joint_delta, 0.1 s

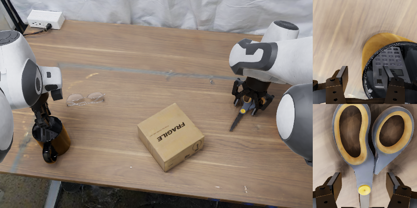R joints 2 42 -2 -96 10 127 -22, 631 -226 22, -18 10 -98, -49 -87 0, 56. L joints 17 9 2 -138 1 145 42, 460 417 102, -3 1 -100, -92 -38 3, 44. Camera 23 24 878, 56 6 -82, 11 -99 0

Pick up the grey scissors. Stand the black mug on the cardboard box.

R501492500489500506499501 L503493498492483513520500
